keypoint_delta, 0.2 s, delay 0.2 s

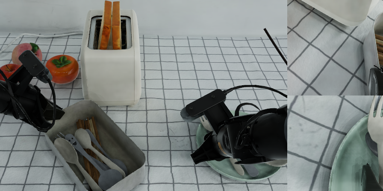R 168 494 392, 7 80 60, 88 -34 34, 17. L -173 464 438, 53 74 41, 62 -1 -78, 2. Camera 520, 2 68 73, 100 -2 0

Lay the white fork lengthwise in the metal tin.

R500499501515495505485507494 L500500500497500504502500497
